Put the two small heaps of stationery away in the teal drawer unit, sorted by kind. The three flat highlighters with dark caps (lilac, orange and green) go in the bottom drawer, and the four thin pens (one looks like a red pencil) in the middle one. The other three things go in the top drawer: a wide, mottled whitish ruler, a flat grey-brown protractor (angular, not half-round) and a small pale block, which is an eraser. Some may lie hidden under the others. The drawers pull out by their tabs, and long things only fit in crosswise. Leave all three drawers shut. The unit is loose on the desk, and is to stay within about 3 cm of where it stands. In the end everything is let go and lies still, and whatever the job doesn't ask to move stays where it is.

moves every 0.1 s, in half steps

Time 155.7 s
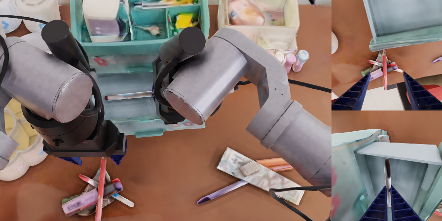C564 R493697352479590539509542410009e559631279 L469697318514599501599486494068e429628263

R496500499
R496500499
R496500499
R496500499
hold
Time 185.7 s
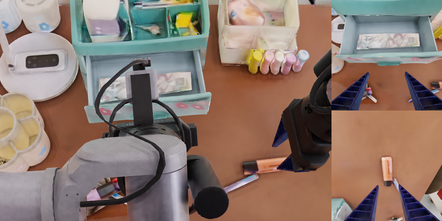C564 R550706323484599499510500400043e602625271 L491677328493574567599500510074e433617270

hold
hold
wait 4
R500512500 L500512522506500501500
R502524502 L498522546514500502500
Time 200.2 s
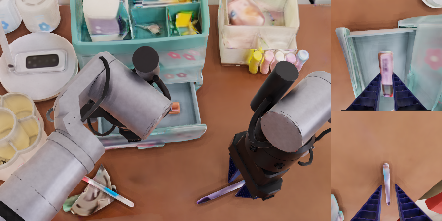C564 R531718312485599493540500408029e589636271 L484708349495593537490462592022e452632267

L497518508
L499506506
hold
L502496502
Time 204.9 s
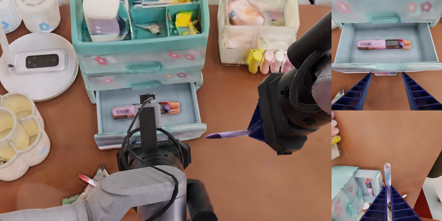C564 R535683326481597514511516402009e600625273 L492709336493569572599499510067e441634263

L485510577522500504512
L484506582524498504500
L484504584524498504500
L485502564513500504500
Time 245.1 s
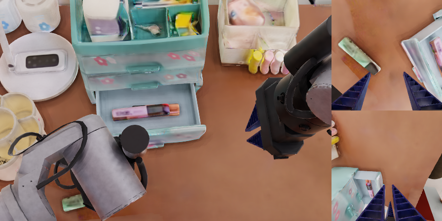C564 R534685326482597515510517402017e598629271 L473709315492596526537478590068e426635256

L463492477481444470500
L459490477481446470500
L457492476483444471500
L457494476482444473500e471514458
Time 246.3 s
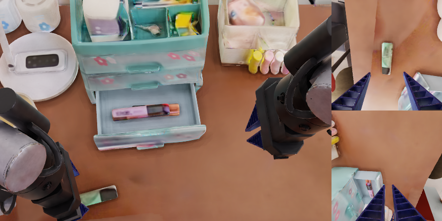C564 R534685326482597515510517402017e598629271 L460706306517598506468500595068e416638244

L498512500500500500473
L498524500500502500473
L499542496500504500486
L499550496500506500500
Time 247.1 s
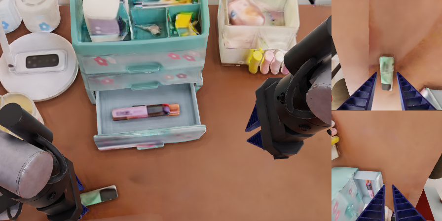C564 R534685326482597515510517402017e598629271 L459718306517598505472500596042e419641243

L502506500
hold
hold
hold
L500500500500502500460
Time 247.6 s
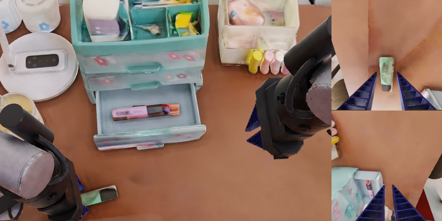C564 R534685326482597515510517402017e598629271 L459718306517598505472500596034e419641243

L500500500500502500460
L500500500500500500474
L500500500500500500479
L500500500500500500480
L500500500500500500480
L502474500
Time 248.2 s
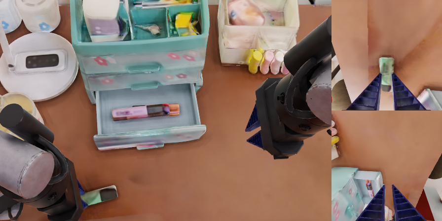C564 R534685326482597515510517402017e598629271 L459718306516599505472500596021e419641244

L502448502
L520432536510504502490
L536432561519508505490
L550440576523510508490
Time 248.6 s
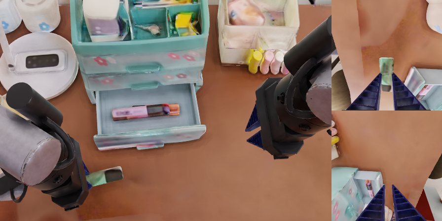C564 R534685326482597515510517402017e598629271 L464706314514598512475491597021e420638248

L552450576521510510490
L554456578521510510490
L553462582523510510490
L557476585523508510490e562494541
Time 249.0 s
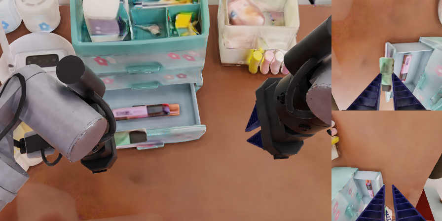C564 R534685326482597515510517402017e598629271 L475697331508596528484474595021e430635258

L557486585523508510490e569496538
L546512575517508507490
L531532568513506506490
L511546542505502505490
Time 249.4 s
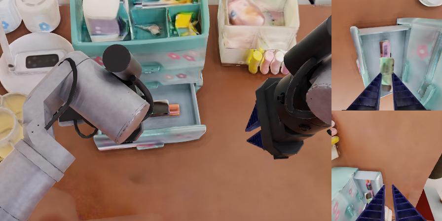C564 R534685326482597515510517402017e598629271 L485700346505592539490462592021e442634264

L498544522
L492532511
L497520508
L499508506
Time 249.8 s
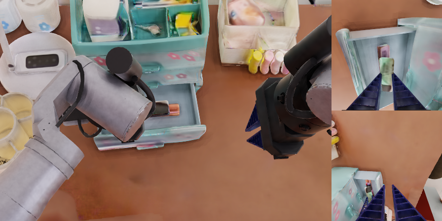C564 R534685326482597515510517402017e598629271 L484706349505592539490462592021e445634265

hold
hold
hold
L500498500500500500514
L500498500500500500508
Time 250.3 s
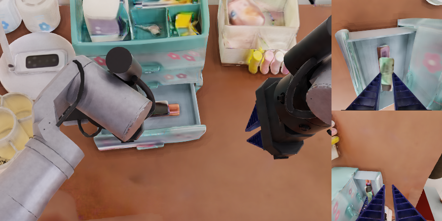C564 R534685326482597515510517402017e598629271 L484707349504592539490462592027e446634265

L500500500500500500505
hold
hold
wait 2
L502474490
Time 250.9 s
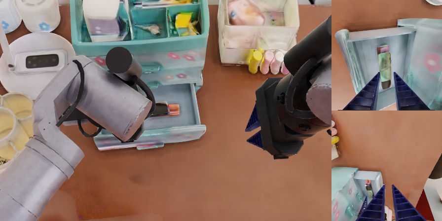C564 R534685326482597515510517402017e598629271 L484706348504592538490462592029e445634265

L503448480
L509448471505516509500
L513462460507532519500
L515482458507544532500
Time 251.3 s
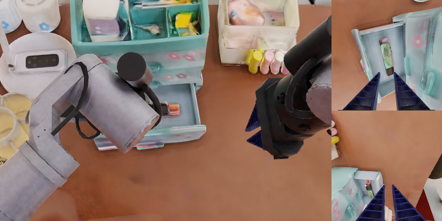C564 R534685326482597515510517402017e598629271 L485697342501591541509459591029e440633264

L517494462510552536500
L518498465510554538500
L517502462510554538500
L516504466510554538500e497508493
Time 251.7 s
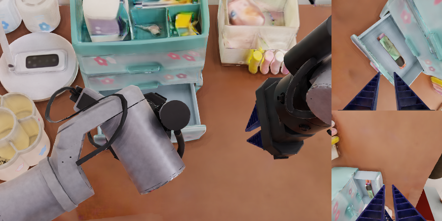C564 R534685326482597515510517402017e598629271 L488696335493587549555462575029e438633264

L512510467510552538500e499510494
L513522470508552536500
L510528475508554538500
L507532485510554538500
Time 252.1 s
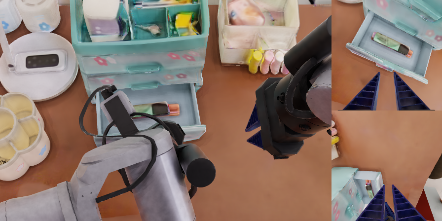C564 R534685326482597515510517402017e598629271 L491700330491580559587478544029e438634263

L506536489510554538500
L502534490509544532500
L501528492506534525500e499510494
L499518494503522517500e499510494
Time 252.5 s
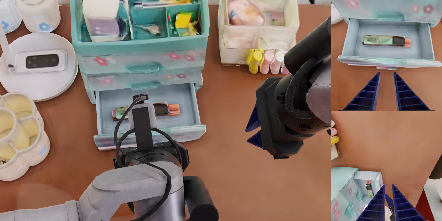C564 R534685326482597515510517402017e598629271 L491705329493575566599497514029e438634263

L499516492501512508500
L499508496501506504500
L498504498
L498504498
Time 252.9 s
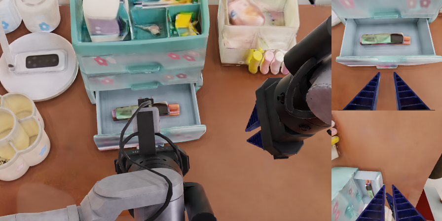C564 R534685326482597515510517402017e598629271 L491707329493574567599500510029e437634262

L498504498
L498504498
L498504498
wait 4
R500500500500500500540 L498512522506500501540
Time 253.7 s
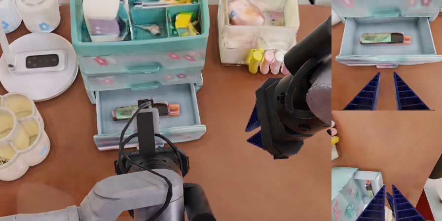C564 R534685326482597515510517402023e598629271 L491707330493573568599500510036e438635262

R500500500500500500540 L496522546514500502540
R500500500500500500540 L489518565520498503532
R500500500500500500526 L487510577522498504512
R500500500500500500513 L486504583522500504500
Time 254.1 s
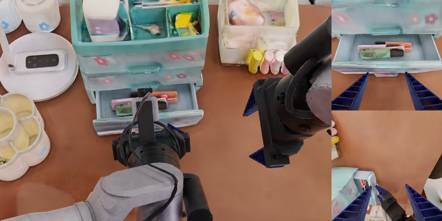C564 R534685326482597515510517402073e598629271 L490710343492563577599500510074e443637262

L485500585524500504500
Re507488505 L487498567514498502500e533508499
Re507486505 L490498545
L495496532
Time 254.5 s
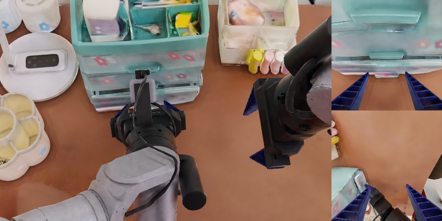C564 R534685326482597515510517402074e599628272 L488711355491556582599500510074e449638263

L496496526
L499496518
L498496512
L501496506
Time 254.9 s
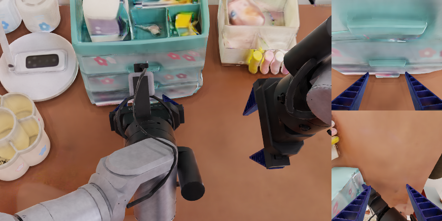C564 R534685326482597515510517402074e599628272 L488711358491556582599500511074e450637263

L501496504
L498480486
L496464465
L496452440
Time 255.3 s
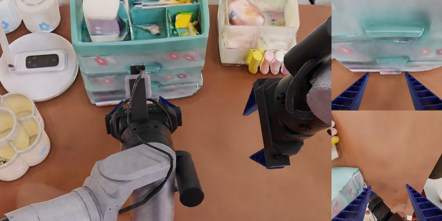C564 R534685326482597515510517402074e599628272 L486706353490556582599501512074e445637263

L499444425
L501450433
L505460446
L502472466
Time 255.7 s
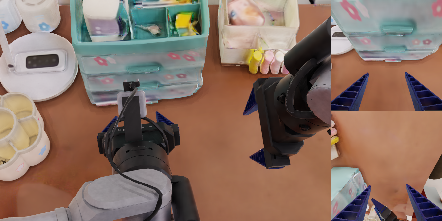C564 R534685326482597515510517402074e599628272 L485697341491556582599500511074e435635261

L502482478
Re504490503 L500490490
Re504490503 L500496498e499508494
Le501508494
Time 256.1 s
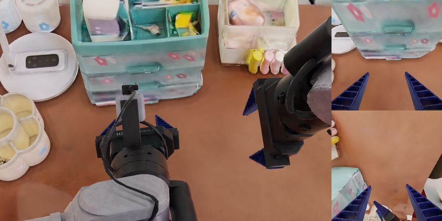C564 R534685326482597515510517402074e599627272 L485695339491556582599500511074e433635260

hold
L504498501
L504498501
hold
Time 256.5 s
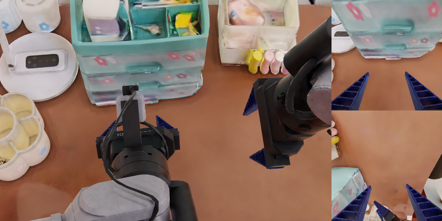C564 R534685326482597515510517402074e599627272 L485695339491556582599500511074e433636259

hold
hold
hold
hold
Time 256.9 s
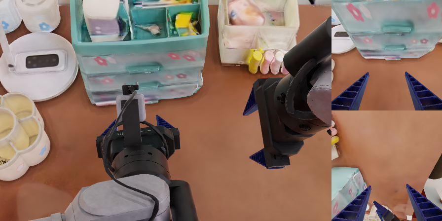C564 R534685326482597515510517402074e599627272 L485695339491556582599500511074e433636260

hold
hold
hold
hold
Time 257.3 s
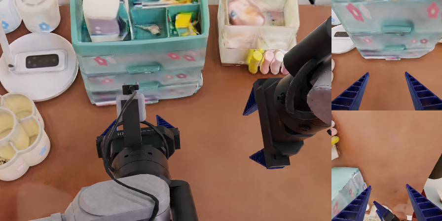C564 R534685326482597515510517402074e599627272 L485695339491556582599500511074e433636260

hold
hold
hold
hold
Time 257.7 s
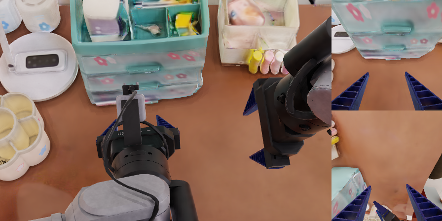C564 R534685326482597515510517402074e599627272 L485695339491556582599500511074e433636260

done
